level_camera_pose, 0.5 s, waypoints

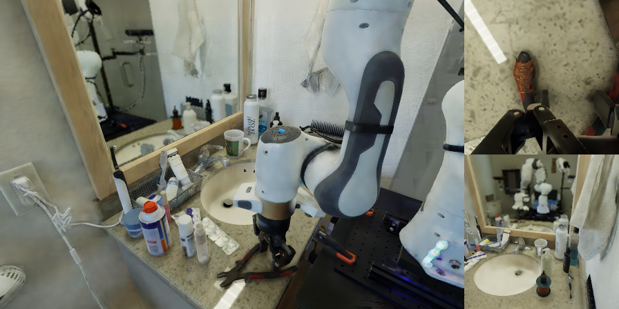R 87 511 381, 0 100 0, 44 0 -90, 52. Camera 524, -1 48 88, 100 2 0
R522628345500600500544500410052

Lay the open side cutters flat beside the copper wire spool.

R522625345500600500544500410044
